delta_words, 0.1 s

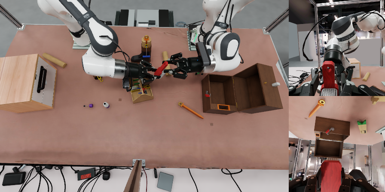R 69 589 325, 93 35 7, -9 5 99, 39. L 101 532 332, -100 -3 -9, -9 4 100, 46. Camera 936, 0 95 32, 100 0 0

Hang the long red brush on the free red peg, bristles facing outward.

R right 0 tipaway 0 close 38 L left 3 down 2 near 4 tipaway 0 close 1
